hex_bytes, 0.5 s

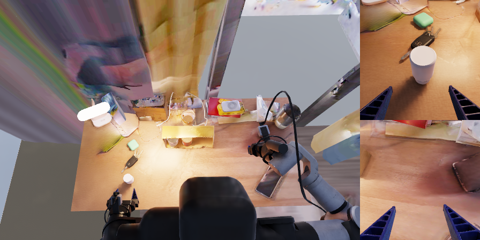R 344 1063 315, -11 86 49, 98 0 21, 66. L -282 1162 120, -2 51 86, 100 0 3, 78. Camera 1239, -1 92 39, 100 2 0

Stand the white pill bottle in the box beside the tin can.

80980E7FD7FB8037FF5E78158038897287FD8843F7
